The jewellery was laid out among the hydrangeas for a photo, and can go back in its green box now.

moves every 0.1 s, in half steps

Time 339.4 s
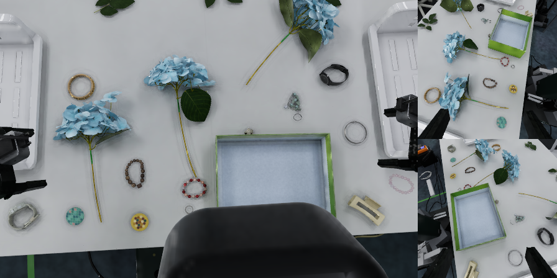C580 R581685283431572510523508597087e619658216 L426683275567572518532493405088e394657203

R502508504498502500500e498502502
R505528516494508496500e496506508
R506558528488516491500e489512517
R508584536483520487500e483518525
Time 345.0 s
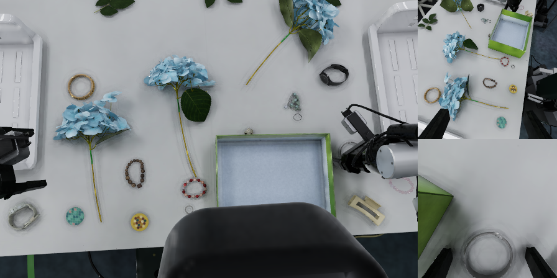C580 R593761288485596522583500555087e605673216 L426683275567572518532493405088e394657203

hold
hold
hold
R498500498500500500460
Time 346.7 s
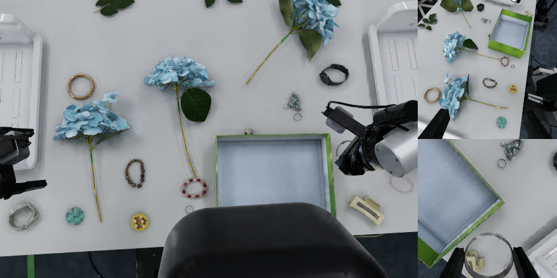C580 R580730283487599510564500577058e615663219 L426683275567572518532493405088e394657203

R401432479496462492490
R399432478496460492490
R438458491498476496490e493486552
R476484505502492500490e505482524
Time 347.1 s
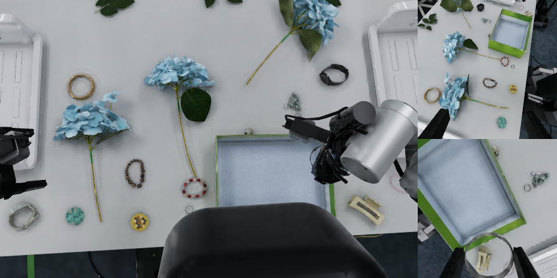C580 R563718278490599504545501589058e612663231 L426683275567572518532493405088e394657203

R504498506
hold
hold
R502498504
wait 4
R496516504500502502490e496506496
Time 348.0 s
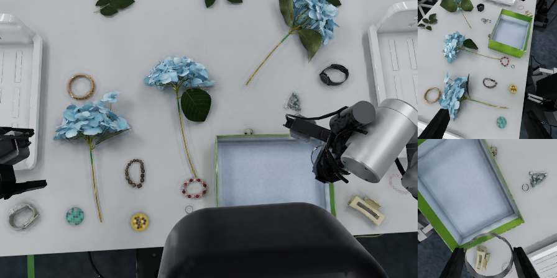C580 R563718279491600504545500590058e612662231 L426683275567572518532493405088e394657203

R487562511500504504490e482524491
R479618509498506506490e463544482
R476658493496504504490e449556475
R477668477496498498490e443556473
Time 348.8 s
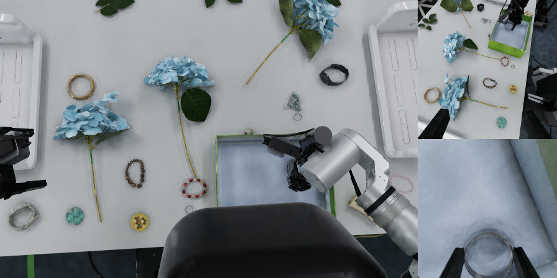C580 R558758277491599505544499590058e599675225 L426683275567572518532493405088e394657203

hold
hold
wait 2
R498502498500500502514
R498500500500500500514
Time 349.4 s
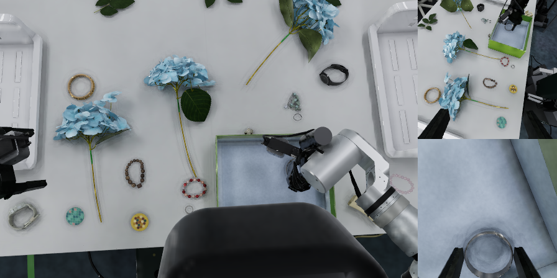C580 R558758277491599505544499590064e599675225 L426683275567572518532493405088e394657203

R500500500498500500511
hold
R502452498
R504402498
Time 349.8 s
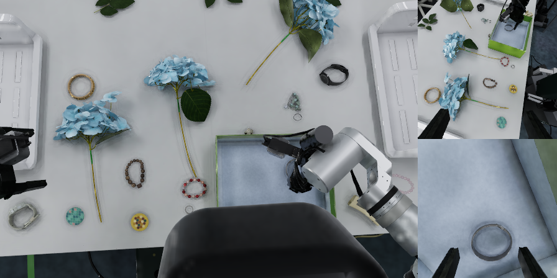C580 R557752276491600503545501590070e601674226 L426683275567572518532493405088e394657203

R506386534504516500467
R507396560504532500467
R504398576506538502480
R502396576506538502500
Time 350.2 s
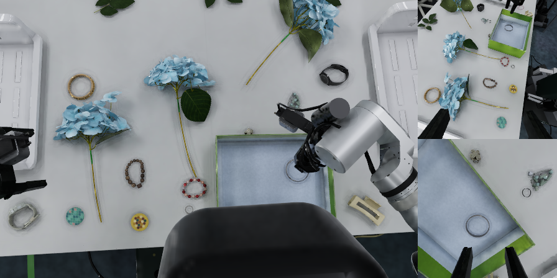C580 R559731286492599507564500577038e603671231 L426683275567572518532493405088e394657203

R501436548504522502500
R497476520502506502500e505486518
Re508490506
hold
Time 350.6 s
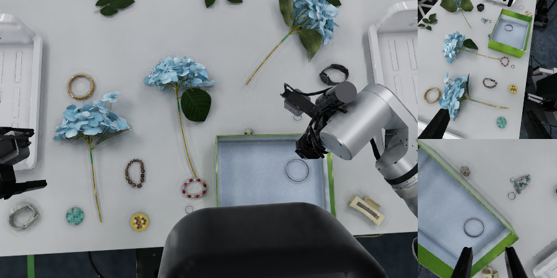C580 R559726290492599509568499573038e603669236 L426683275567572518532493405088e394657203

hold
R500506508500506500500e498502502
R501520526502524502500e486508503
R500540544504544504500e472518506
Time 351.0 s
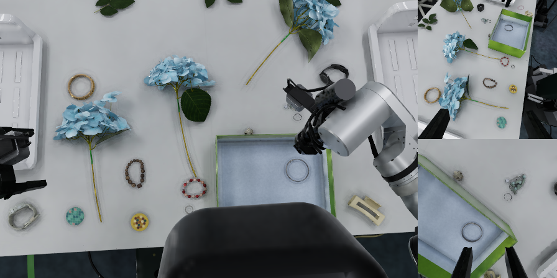C580 R559729294492599511577499564038e601670236 L426683275567572518532493405088e394657203

R501558556504560504500e460524508
R501568556504566504500e451526511
R499572548504564504500e449524511
R500568536502558502500e451520509
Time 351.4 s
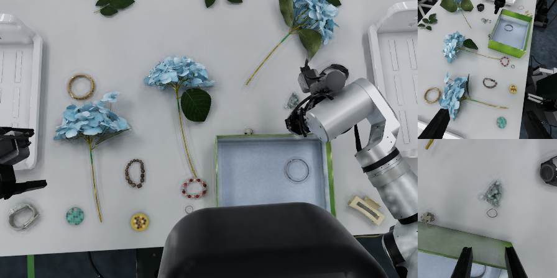C580 R560743304497599517597500523038e592675238 L426683275567572518532493405088e394657203

R499556522500546500500e459516510
R497534512500526502500e474508507
R498514504500510502500e490504501
hold
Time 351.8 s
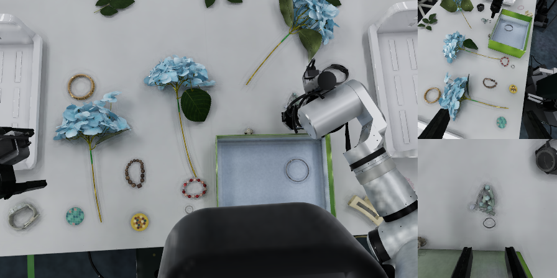C580 R560749306499599517600500507038e587676239 L426683275567572518532493405088e394657203

hold
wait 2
R498506506e496500506
R497526512e489498513
R497546516e481496521
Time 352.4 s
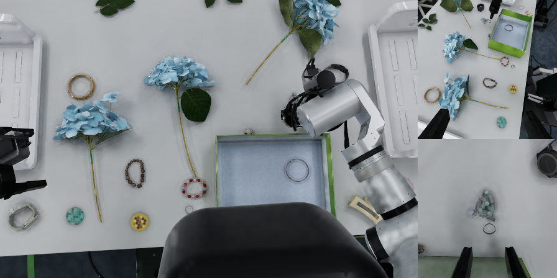C580 R560752309499598518600500506038e586676240 L426683275567572518532493405088e394657203

R499556516e476494527
R501550516e476494527
R501534510e483496519
R500514502e492498508
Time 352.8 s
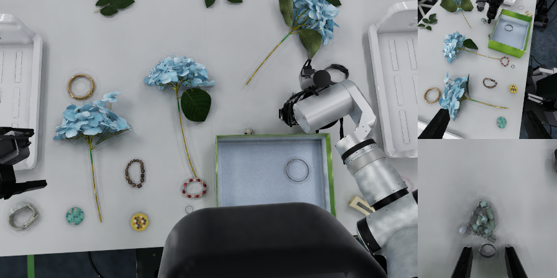C580 R560760311499598517600500506038e582675244 L426683275567572518532493405088e394657203

hold
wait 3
R498502500
R496502500500498498500
R498504500
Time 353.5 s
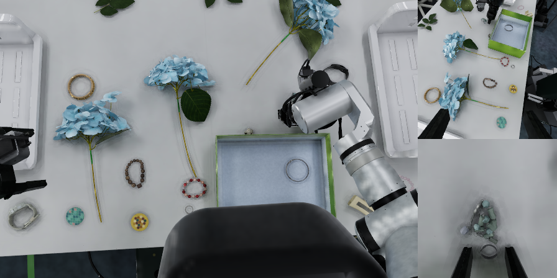C580 R560761311499598517600500507038e582675245 L426683275567572518532493405088e394657203

R498504502
R500504502
R500506502
R502504500
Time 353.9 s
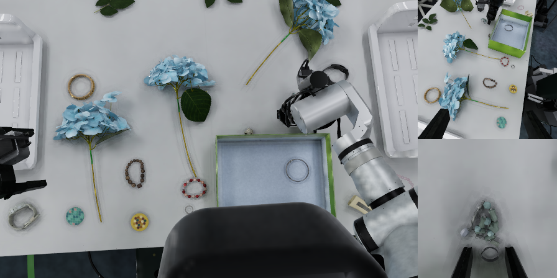C580 R559762311499598517600500507038e581675245 L426683275567572518532493405088e394657203

R502504500
R500500500
hold
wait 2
R500500500500500500469
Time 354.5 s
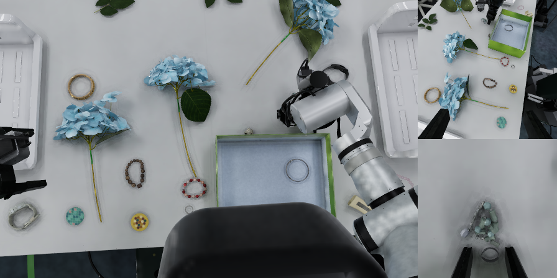C580 R559762311499598517600499507032e581675245 L426683275567572518532493405088e394657203

R500500500500500500469
R500500500500500500482
R500500500500500500488
R499454482500500500488
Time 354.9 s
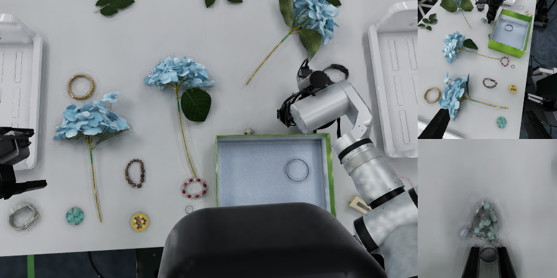C580 R559760310500599517600499507020e582675245 L426683275567572518532493405088e394657203

R500410464500500502488
R504388462496490492490
R508388458489480479490
R503404438489472475490
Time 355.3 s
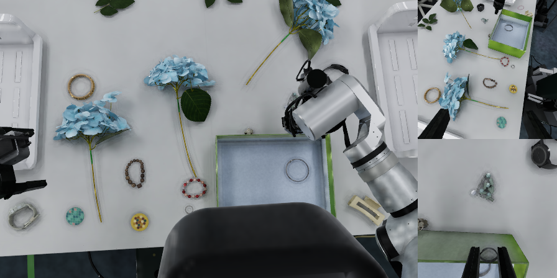C580 R560742302505599512599493513020e590674241 L426683275567572518532493405088e394657203

R507424418489472475490
R507464442493484486490
R503490484500496496490e516490503
Re510490507
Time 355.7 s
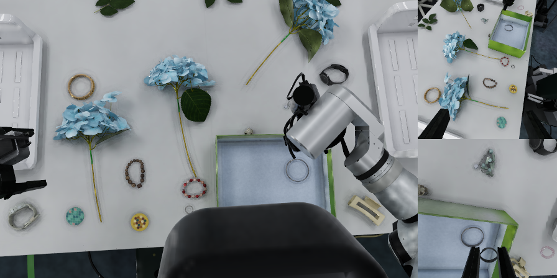C580 R561733291515599508595484525020e594672240 L426683275567572518532493405088e394657203

hold
R500498504
hold
hold
hold
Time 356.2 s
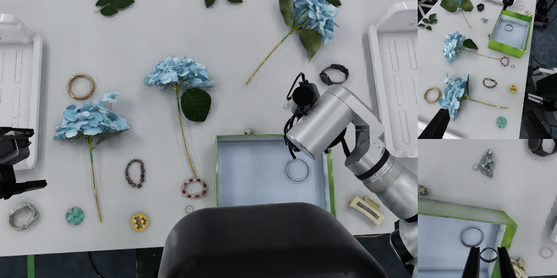C580 R561732292515599509595483525020e595672239 L426683275567572518532493405088e394657203

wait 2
R506538470498498496490e503510478
R516616399496496492490e510530424
R518668323491490489490e513540377
R510638322486488493490e510530386
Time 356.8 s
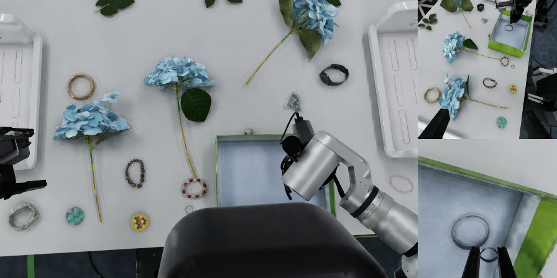C580 R563751276519598510594479528020e597676228 L426683275567572518532493405088e394657203

R502564400492494498490e503512442
R499514474
hold
hold
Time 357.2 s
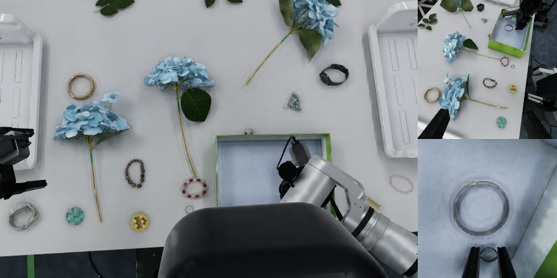C580 R563759264520598507593479531020e597678221 L426683275567572518532493405088e394657203

hold
R500500498500500500514
R500500498500500500513
R500500498500500500510
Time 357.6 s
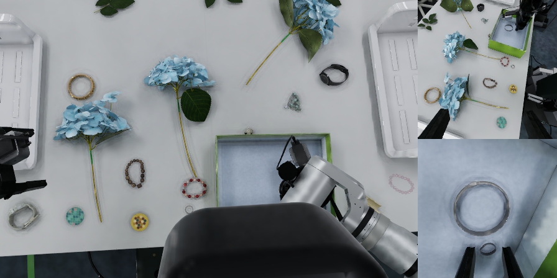C580 R563759264520598507593479531032e597677221 L426683275567572518532493405088e394657203

hold
R496452498
R492404498
R489404545505492514532
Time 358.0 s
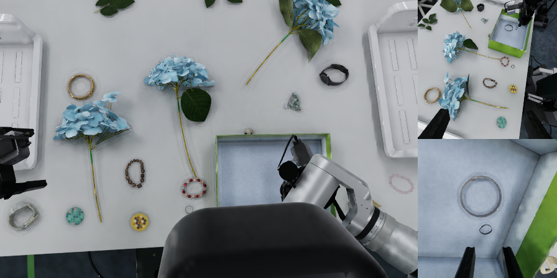C580 R562748264518598506593481533038e600675222 L426683275567572518532493405088e394657203

R491426590510484529532
R502432614512484531519e547450547
R502432612512482531500e541450548
R506456572509490517500
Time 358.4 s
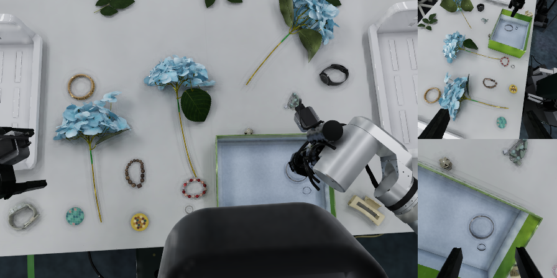C580 R560735283496599514590498544063e607668229 L426683275567572518532493405088e394657203

R509484527
hold
hold
R502502508e498502504
R502510528e489504515
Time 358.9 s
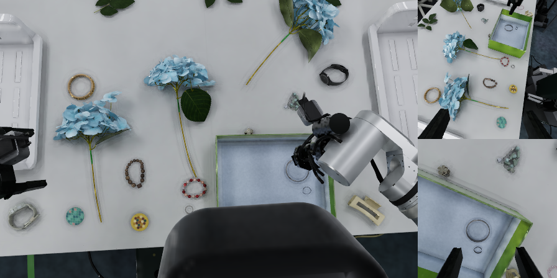C580 R561735285495599514590498544063e607667231 L426683275567572518532493405088e394657203

R499518556e476506531
R498524576502500502500e468508544
R495526586e461506552
R495526586502500502500e455502556
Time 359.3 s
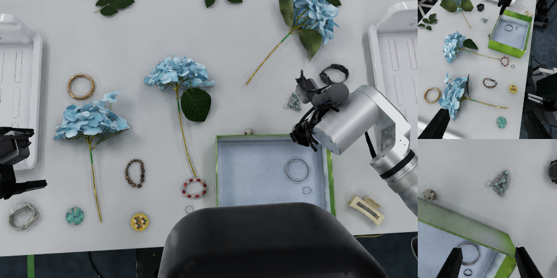C580 R561740300494599515590498544063e601668239 L426683275567572518532493405088e394657203

R491522582e455500554
R490516570500500504500e457498550
R489510553e464496540
R494504536e477496525
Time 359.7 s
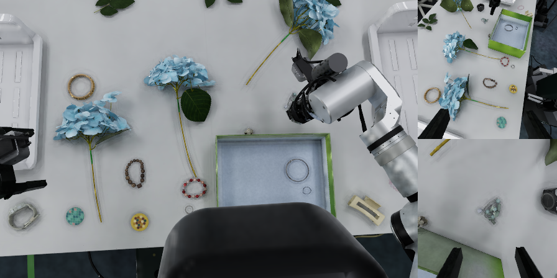C580 R560743312493599515589500545063e594668247 L426683275567572518532493405088e394657203

R495500516e489498511
R496500504
hold
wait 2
R498504504e496500502
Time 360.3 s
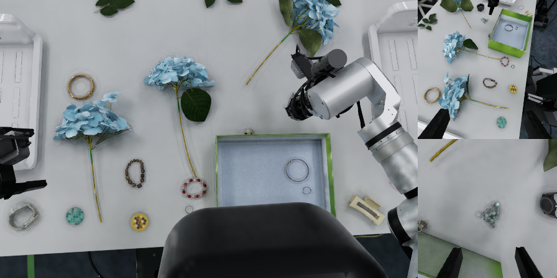C580 R560743314492599515590500545063e592668249 L426683275567572518532493405088e394657203

R495520512e483502509
R491538520500500502500e469504516
R487552523e457506522
R487558521e449504523
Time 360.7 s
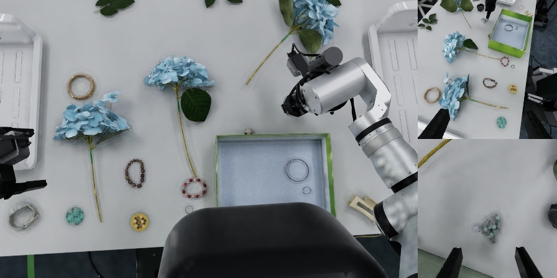C580 R558751318491598516590501544063e586668252 L426683275567572518532493405088e394657203

R487558517e447502523
R491552510e451500519
R494540506e461500516
R496526502500500498500e473498511
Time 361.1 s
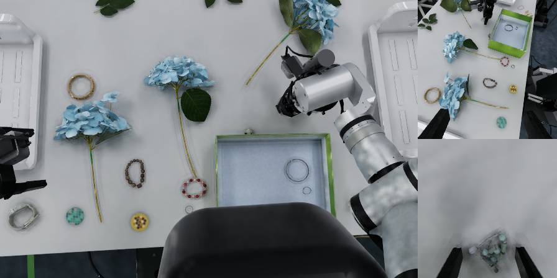C580 R557761320492598516590501544063e578669255 L426683275567572518532493405088e394657203

R496510500e488498505
hold
hold
hold
hold
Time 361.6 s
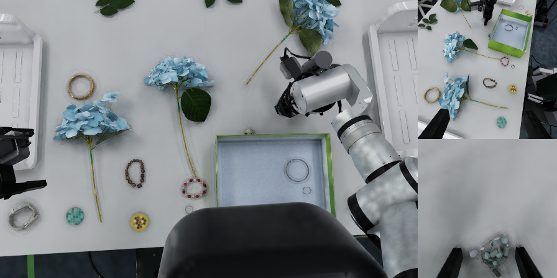C580 R557762320492598516590500544063e577669256 L426683275567572518532493405088e394657203

R500498502500498500460
R500498502500498500460
R500498500500500500465
R502500498500500500473
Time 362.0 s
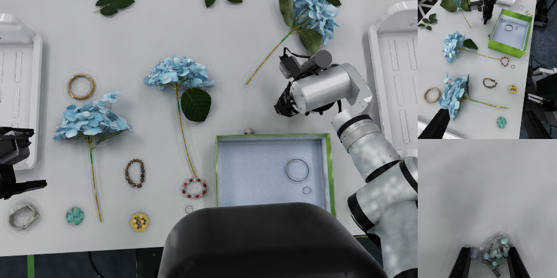C580 R556761320492598516589500545043e577669256 L426683275567572518532493405088e394657203

R502500498500500500473
R502500500500500500473
R500452500
R500404500500498498490
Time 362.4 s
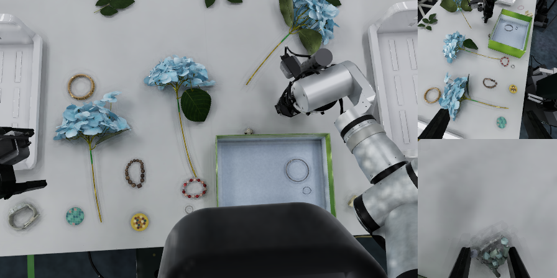C580 R556755319492599515589500545042e581669254 L426683275567572518532493405088e394657203

R506400464496498496490
R510424420490500493490
R514440397486498493490
R512438398486498493490
